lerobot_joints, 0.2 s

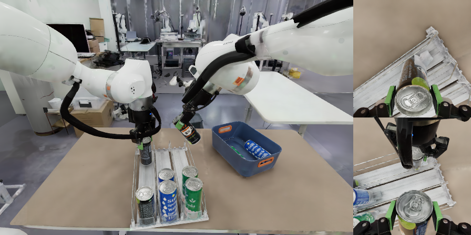R joints 21 -1 15 -117 32 135 -64, 476 20 236, 8 51 -85, 99 -16 0, 53. L joints 5 6 -32 -119 3 123 -92, 501 165 117, -2 0 -100, 90 -43 -1, 54. Camera -152 17 590, 88 2 -47, 3 -100 0
{"right_j1.pos": 21.2, "right_j2.pos": -0.5, "right_j3.pos": 15.1, "right_j4.pos": -117.3, "right_j5.pos": 32.1, "right_j6.pos": 135.4, "right_j7.pos": -64.1, "right_grip.pos": 66, "left_j1.pos": 5.3, "left_j2.pos": 5.5, "left_j3.pos": -32.2, "left_j4.pos": -119.2, "left_j5.pos": 2.6, "left_j6.pos": 123.0, "left_j7.pos": -92.0, "left_grip.pos": 67}

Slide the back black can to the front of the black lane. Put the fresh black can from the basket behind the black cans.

{"right_j1.pos": 22.8, "right_j2.pos": 1.1, "right_j3.pos": 16.3, "right_j4.pos": -120.3, "right_j5.pos": 55.6, "right_j6.pos": 139.7, "right_j7.pos": -86.0, "right_grip.pos": 16, "left_j1.pos": 5.4, "left_j2.pos": 5.3, "left_j3.pos": -32.1, "left_j4.pos": -118.8, "left_j5.pos": 3.0, "left_j6.pos": 122.8, "left_j7.pos": -92.1, "left_grip.pos": 18}
